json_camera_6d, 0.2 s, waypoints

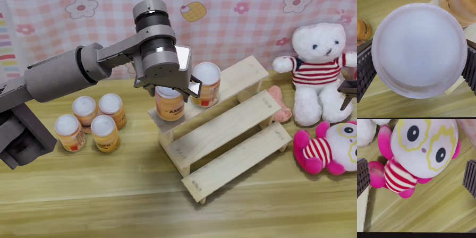R 416 -2 903, 0 52 86, 76 56 -34, 81. L -17 -55 839, 6 26 96, 98 17 -11, 63. Camera 957, 0 -50 -87
{"right": {"position": [0.416, -0.002, 0.903], "rotation": [0.649, -0.653, 0.391, 0.761, 0.555, -0.335], "gripper": 0.081}, "left": {"position": [-0.017, -0.055, 0.839], "rotation": [0.195, -0.950, 0.244, 0.979, 0.174, -0.106], "gripper": 0.063}}

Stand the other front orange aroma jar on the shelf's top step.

{"right": {"position": [0.416, -0.001, 0.903], "rotation": [0.649, -0.653, 0.391, 0.761, 0.555, -0.336], "gripper": 0.081}, "left": {"position": [-0.018, -0.054, 0.842], "rotation": [0.191, -0.951, 0.244, 0.980, 0.171, -0.101], "gripper": 0.052}}
